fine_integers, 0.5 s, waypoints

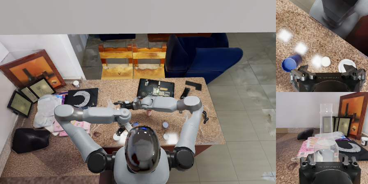R 437 219 141, 0 97 -23, 100 0 0, 68. L 272 106 50, 0 -1 -100, -59 81 0, 102. Camera -150 23 1272, 55 -2 -84, -3 -100 0
43653,21852,14137,-13794,-13737,-10937,6789,27245,10623,5031,9702,-29815,99,10176

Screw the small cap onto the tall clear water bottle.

43678,21849,14140,-13781,-13751,-10923,2743,27263,10782,3273,9696,-29836,17,5421
